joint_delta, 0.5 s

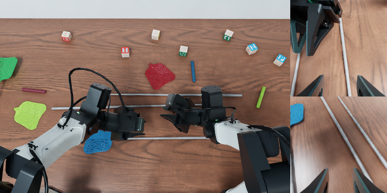R joints 11 96 31 18 -48 -41, 305 -68 76, 31 82 -49, 94 -34 2, 28. L joints -24 87 40 -12 51 61, 238 11 115, 1 -83 -56, -99 8 -13, 37. Camera 3 -16 893, 41 2 -91, 1 -100 -2

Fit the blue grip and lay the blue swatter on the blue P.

R472493473590623647501 L376590476712416277492
